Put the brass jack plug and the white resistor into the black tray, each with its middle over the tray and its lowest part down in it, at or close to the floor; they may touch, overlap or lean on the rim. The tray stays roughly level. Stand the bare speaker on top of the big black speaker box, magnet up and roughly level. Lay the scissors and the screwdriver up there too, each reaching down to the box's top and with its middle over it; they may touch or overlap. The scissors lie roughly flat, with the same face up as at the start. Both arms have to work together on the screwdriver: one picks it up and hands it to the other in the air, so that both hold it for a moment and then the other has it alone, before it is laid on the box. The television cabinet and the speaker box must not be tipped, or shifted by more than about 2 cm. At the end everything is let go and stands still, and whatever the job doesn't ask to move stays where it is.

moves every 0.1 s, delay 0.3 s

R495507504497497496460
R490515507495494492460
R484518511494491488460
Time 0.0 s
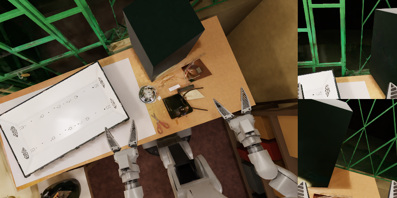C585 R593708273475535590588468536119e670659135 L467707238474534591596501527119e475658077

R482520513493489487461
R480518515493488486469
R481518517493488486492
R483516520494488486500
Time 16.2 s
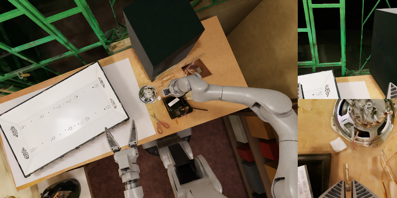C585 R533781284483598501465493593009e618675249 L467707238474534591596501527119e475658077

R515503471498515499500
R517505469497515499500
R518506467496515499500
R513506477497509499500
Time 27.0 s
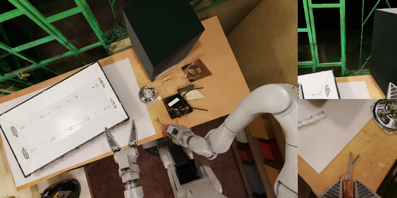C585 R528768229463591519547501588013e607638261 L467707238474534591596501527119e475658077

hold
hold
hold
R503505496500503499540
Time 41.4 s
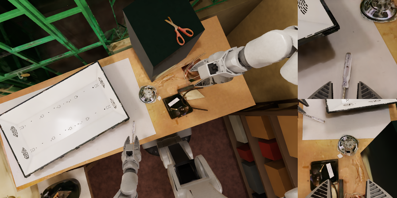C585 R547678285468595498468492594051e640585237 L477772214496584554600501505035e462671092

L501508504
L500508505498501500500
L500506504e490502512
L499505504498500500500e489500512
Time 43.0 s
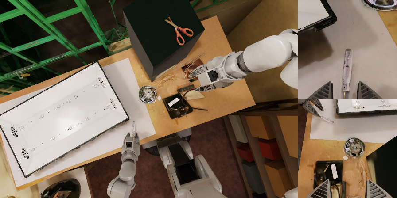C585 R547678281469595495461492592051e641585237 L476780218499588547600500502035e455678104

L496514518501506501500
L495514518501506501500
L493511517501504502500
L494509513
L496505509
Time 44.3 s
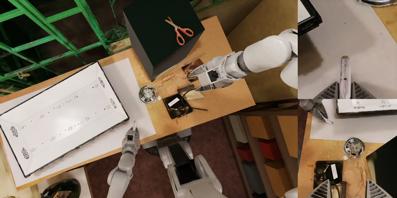C585 R547678281469595495461492592051e641585237 L477790225504588547600499493017e450680114

L500500501500500500485
L500484497
L500467494500501500490
L504456489500505498490
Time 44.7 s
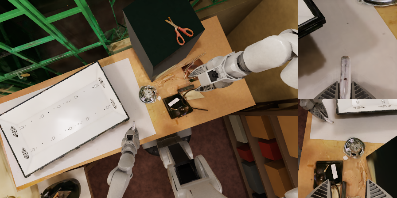C585 R547678281469595495461492592051e641585237 L477790225503588547600500493016e449679114

L506451486501508497490e486461485
L510450490501512497490e481453491
L517452493501516496490
L522455505501517496490
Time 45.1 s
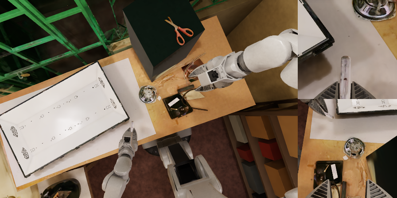C585 R547678281469595495461492592051e641585237 L475774225505587549600500490016e448673110

L529459512501516496490
L530459523502516496490
L530460529503515497490e478471538
L528461533504515498490e479467543
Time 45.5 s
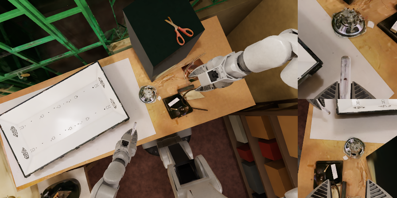C585 R547678281469595495461492592051e641585237 L481755226520585549595495470016e441658111

L528461534504515498490
L529460534504515497490
L527458536505515497490
L528459536505515498490e493467547
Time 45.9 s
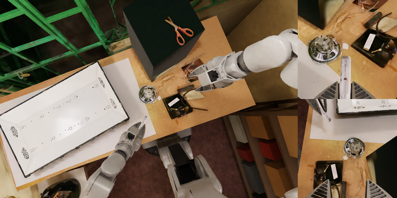C585 R547678281469595495461492592051e641585237 L494740236534582546586491451016e433647125

L527459536505515498490e490514546
L532445546507517497490e489542553
L528447544508515498490e491538547
L538440548508518497490e494534562
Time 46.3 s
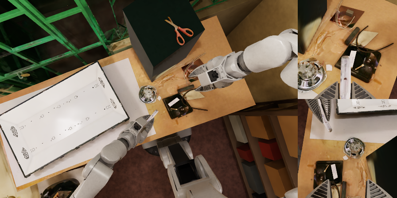C585 R547678281469595495461492592051e641585237 L505731244546579540576488436016e430636141

L542435551508520497490e498522572
L530448540507514498490e500508554
L528449539507513498490e503497551
L529454536506514497490
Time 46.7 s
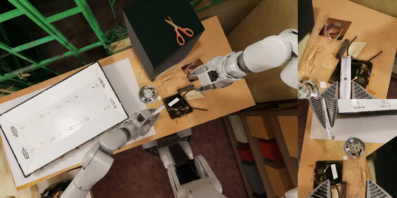C585 R547678281469595495461492592051e641585237 L513721253555576534565487425016e428645152

L531452538506515496490
L533452537506515496490
L533452536506514496490
L521467523504508497490
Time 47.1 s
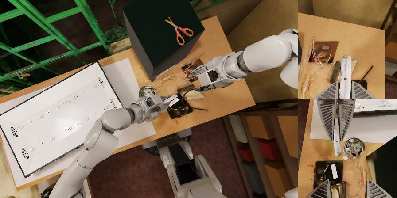C585 R547678281469595495461492592051e641585237 L524705265564572526548489413016e429646173

L509484510502503499490
L502497502
hold
hold
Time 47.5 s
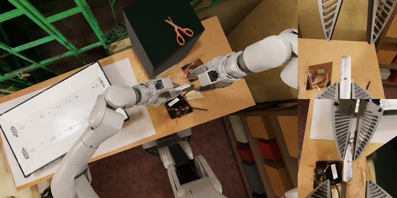C585 R547678281469595495461492592051e641585237 L534692276571568520535492407016e434642188

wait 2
R496505499
R493510498
R492515497
R493516497
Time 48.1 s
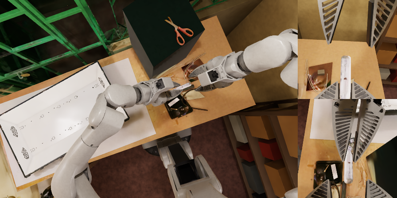C585 R546678281469595495461492592051e641586237 L534691276571568520534492406016e434642189

R495514498
R496512498
R497510498
R498508498
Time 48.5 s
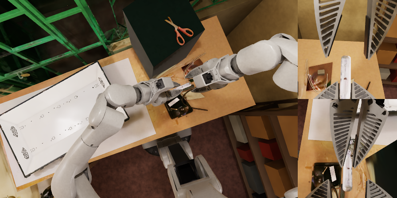C585 R543682280468595496460491591051e639586239 L534691276571568520534492406016e434642189

R498508499
R499506499
R499506499
R498507499
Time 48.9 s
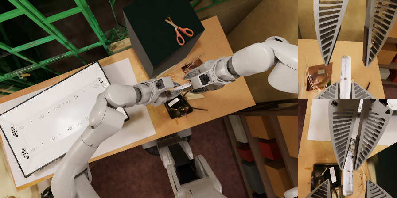C585 R542685280468595495460491591051e638587240 L534691276571568520534492406016e434642189

R499507499
R500505499499500500460
R500503499499500500460
R500503500499500500469
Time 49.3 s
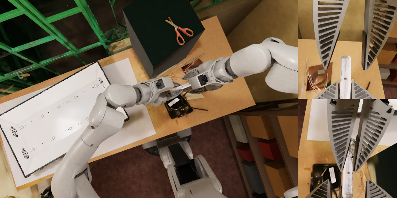C585 R542686280468595495460491591051e638587240 L534691276571568520534492406016e434642189

R500502500500500500485
R500502500500500500486
R501502500500500500486
hold
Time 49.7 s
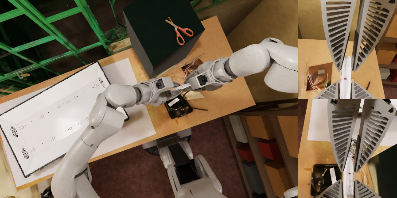C585 R541687279468595495460492591016e638588241 L534691276570568520534492406016e434642189

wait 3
L500499500500500500529
L500499500500500500529
L500500500500500500525
L500500499500500500505
hold
hold
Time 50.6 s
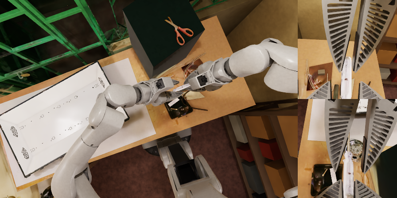C585 R542688279468595495460492591016e638588241 L534691276570568520534492406041e434642189

hold
L491491497500500500540
L482480495500500500540
R501489511499506501490 L474469494500500500537
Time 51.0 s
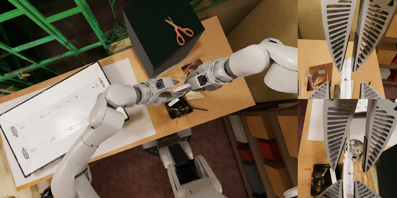C585 R542688279468595495460492591016e638588241 L534691276570568520534492406043e434641189

R502479522499511503490 L470464493501500500518
R503476527499514504490 L466477493501497500509
R503478526500513505490 L464492493500494501500e489483468
R504479526500513505490 L463503490499493502500e491485466
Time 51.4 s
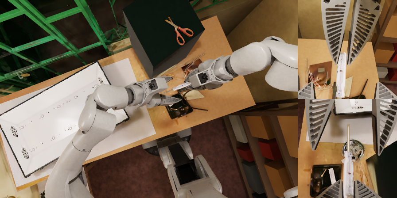C585 R542686282467594496464492593016e638588241 L527683273570568519534491406091e432637185

R503486516500508503490 L474500496501495502500
R502490514500507502490e503505502 L480510496501495501500
R502491516499508502490e503507503 L479523493499494501500
R503491520499509503490 L474530491498493502500
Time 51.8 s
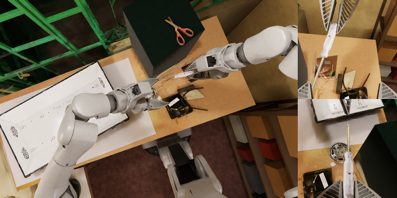C585 R543678291461592501481491598016e640588240 L514680270568569524540492409095e428631174

R502493519499509503490 L481534493499493502500
R501494519499509503490 L488537495499494501500
R502495518499508503490 L492540494499494501500
R502496521499509504490 L493539495499494501500
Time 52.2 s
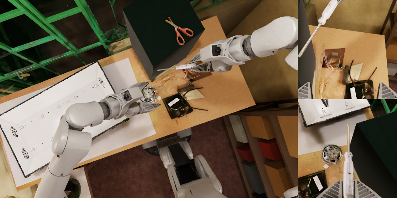C585 R544675298459591505491490599016e641590240 L505687269564571530548493413095e427631165

R502496524499511504490 L494540494499495501500e500514488
R502498517499508503490 L496528495499497500500e501515492
R502500518499508503490 L497535492497496500500
R502500524499510504490 L496535496499495501500
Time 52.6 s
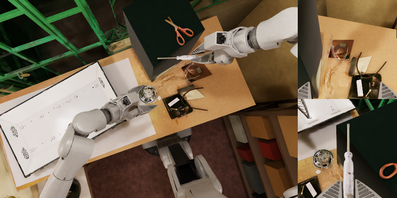C585 R545673307455589510504491600016e641592241 L502701268560572536555495417095e427633159

R504502528499511504490 L496534495499495501500
R504504528499511504490e499516510 L496532495499495501500e501512493
R503505527499511504490e498517510 L496531495499495501500e501515494
R506508527498512503490 L497538492497496501500
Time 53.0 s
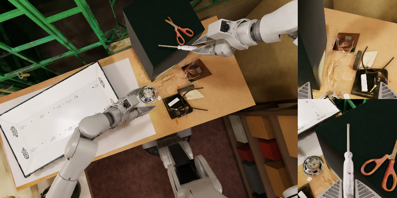C585 R546673316453587515517492598016e641594243 L499713267557573539561495421095e427637156

R505507527498512503490 L496536493498496501500
R503505527499511504490 L495531497499495501500
R503505527499511504490 L495531495499495501500
R503505527498511504490 L498530495499495501500e502520493
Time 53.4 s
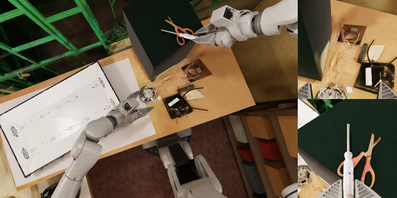C585 R548675328452585522532494594016e640599246 L497724266553574542566495425095e427641153

R503505527498511504490e493516510 L498530495499495501500e503524492
R503506527499510504490e493517510 L499537490498495500500
R505511521498509503490 L497535492498494500500
R504511517498507502490 L494531497499494501500e504522494
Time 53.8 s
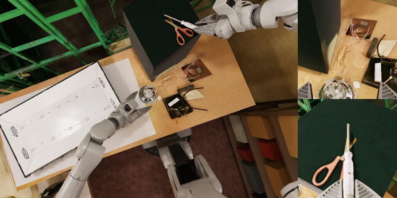C585 R549675339451582529547496588016e638603249 L495734267548575546571498430095e428645152

R500510511499505502490 L496531498499495501500e505527494
R499512507499503501490 L498534496498494501500
R498512503 L499533498499494501500
R497512502 L499531500499494501500
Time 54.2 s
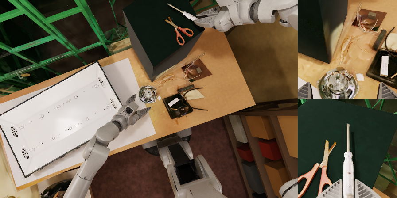C585 R551679348452581534557499582016e636608252 L493746266543576549577498436095e429652150

R498511501 L501530504499494501500
R499511501 L501529506500494502500e510530502
R499507500 L501517505500497501500e507520500
R499505499e502507501 L504515503499497500500
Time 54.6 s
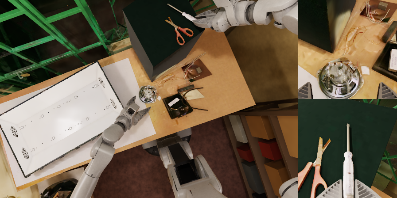C585 R551684350452581535558500582016e635610253 L492758265538577551582498442095e431661149

R499503499e502506501 L502517505500496501500
R501505498 L502516508500496501500
R501503498 L501510505
L500507505
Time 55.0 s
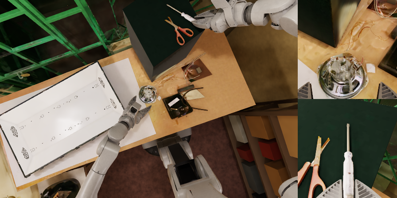C585 R551686350451580535558500582016e635612253 L493766267534578553585499447095e434669150

L500507506501498501500
L501506507
L502505505500498501500
L501505504
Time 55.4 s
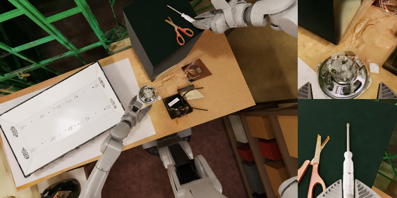C585 R551687350451580535558500581016e636613253 L494770269532578553586499450095e436673152

L501504504
L499505504
L499504505501499501500
L500503505
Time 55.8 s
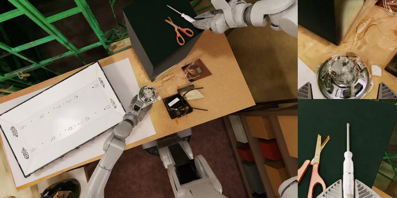C585 R551687350451580535558500581016e636613253 L495772270531578554588499452095e437676153

L500501503
hold
hold
hold
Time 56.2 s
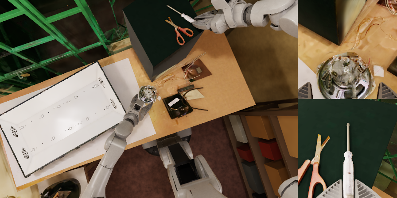C585 R551687350452580534558500581016e636613253 L495774271530578555588500452095e438677153

hold
hold
hold
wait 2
R500500500500500500524 L503504506
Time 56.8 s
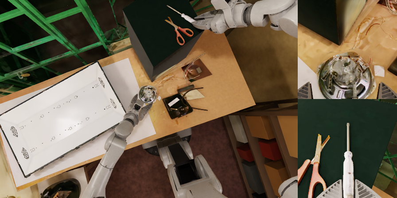C585 R551687350452580534558500581016e636613253 L495774272529578555588500452095e438678154

R500500500500500500524 L506508511
R499499501500500500521 L509510516
L509511519
R504490497 L509511518500499499500
R509481493 L508509516
R513473492 L506508511
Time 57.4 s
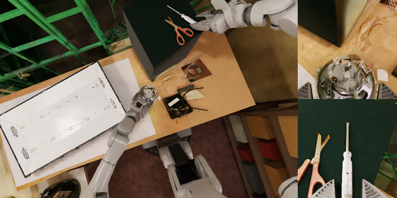C585 R551687350452581534558500581037e636613253 L497778276529579555588501452095e440681158

R514473492 L504506508
R513476493 L503505505
R511480495 L503503502
R510484496e509499495 L502501501
